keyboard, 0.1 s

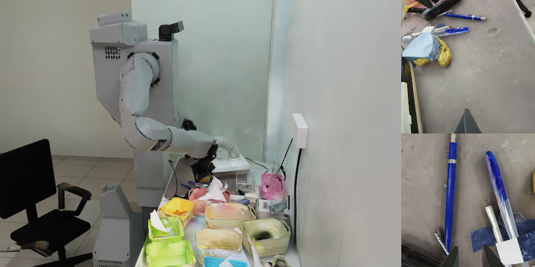R -12 824 1607, -25 93 26, 68 -2 74, 18. L -57 806 1883, 3 42 -91, -91 38 15, 0. Camera 883, 0 34 94, 100 0 0

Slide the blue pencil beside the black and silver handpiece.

R> a3 f1
